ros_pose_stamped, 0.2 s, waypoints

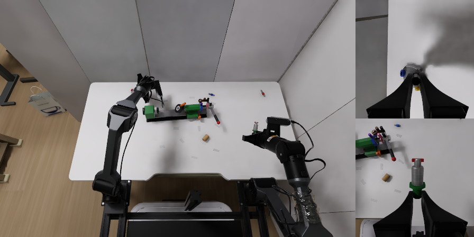R 187 -289 251, 55 9 -83, -3 -99 -13, 12. L 557 242 43, 42 31 -85, -83 -26 -50, 11. Camera -126 32 1012, 46 0 -89, 0 -100 0
right_pose: {position: {x: 0.1870, y: -0.2885, z: 0.2506}, orientation: {x: -0.956, y: 0.032, z: -0.287, w: 0.057}}
right_gripper: {position: 0.0121}
left_pose: {position: {x: 0.5569, y: 0.2423, z: 0.0429}, orientation: {x: -0.789, y: 0.552, z: -0.085, w: 0.257}}
left_gripper: {position: 0.0108}

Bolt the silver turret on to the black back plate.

right_pose: {position: {x: 0.2173, y: -0.2317, z: 0.2436}, orientation: {x: -0.971, y: 0.094, z: -0.174, w: 0.137}}
right_gripper: {position: 0.0000}
left_pose: {position: {x: 0.5570, y: 0.2424, z: 0.0616}, orientation: {x: -0.789, y: 0.552, z: -0.086, w: 0.257}}
left_gripper: {position: 0.0000}
